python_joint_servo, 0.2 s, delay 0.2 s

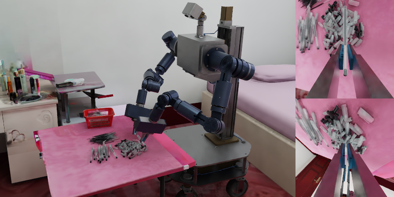R joints 142 -111 11 54 32 -58 -18, 452 79 79, 35 42 -84, -92 0 -39, 5. L joints -111 -75 144 -108 -25 80 34, 444 202 85, 25 -36 -90, -96 -1 -27, 9. Camera 947 1678 908, -32 -88 -34, -94 34 0
right.servo_j([2.477, -1.943, 0.198, 0.943, 0.565, -1.005, -0.312])
right.gripper.move(0.005)
left.servo_j([-1.932, -1.304, 2.517, -1.878, -0.430, 1.400, 0.586])
left.gripper.move(0.009)

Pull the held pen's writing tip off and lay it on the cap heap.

right.servo_j([2.497, -2.031, 0.183, 0.674, 0.661, -0.848, -0.418])
right.gripper.move(0.000)
left.servo_j([-1.933, -1.304, 2.517, -1.871, -0.435, 1.399, 0.592])
left.gripper.move(0.000)
